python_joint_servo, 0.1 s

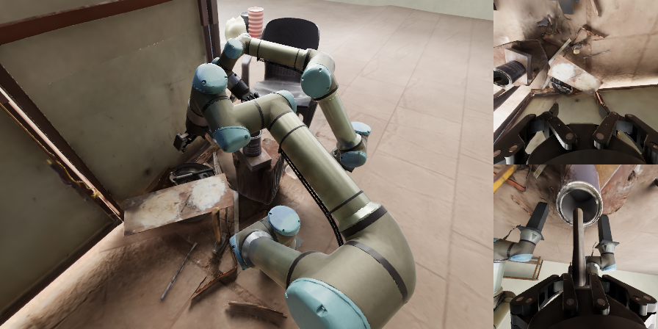R joints 109 -52 47 -26 -79 182, 392 -10 326, -86 -9 -50, 15 -98 -9, 30. L joints 73 -127 113 -103 -82 -15, 370 407 419, 45 3 -89, -2 100 2, 88. Camera -130 691 919, 44 -50 -75, -75 -66 0
right.servo_j([1.897, -0.908, 0.829, -0.462, -1.372, 3.171])
right.gripper.move(0.030)
left.servo_j([1.272, -2.210, 1.972, -1.791, -1.424, -0.266])
left.gripper.move(0.088)

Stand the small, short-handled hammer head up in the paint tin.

right.servo_j([1.904, -0.888, 0.896, -0.546, -1.367, 3.175])
right.gripper.move(0.000)
